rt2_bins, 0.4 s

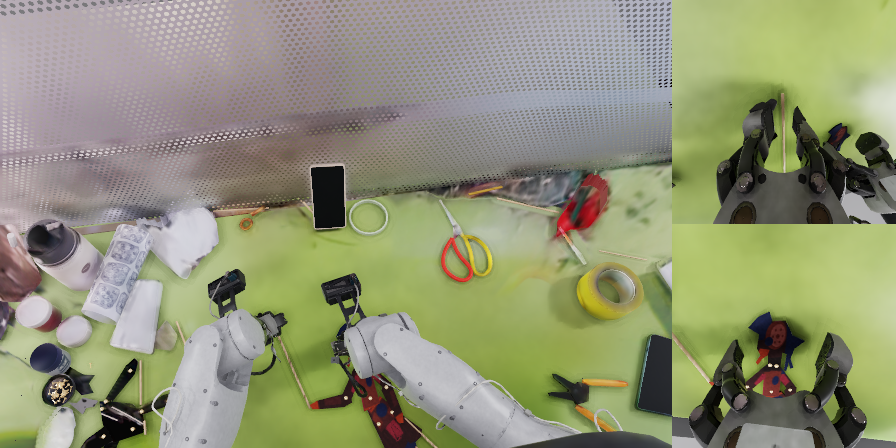R 426 -11 13, 29 6 -95, 21 -98 0, 104. L 473 156 23, 35 -22 -91, 26 -91 32, 21. Camera 193 71 1009, 44 -6 -90, -15 -99 0

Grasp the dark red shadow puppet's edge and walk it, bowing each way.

0 128 104 179 131 110 128 32 124 155 178 133 112 134 182
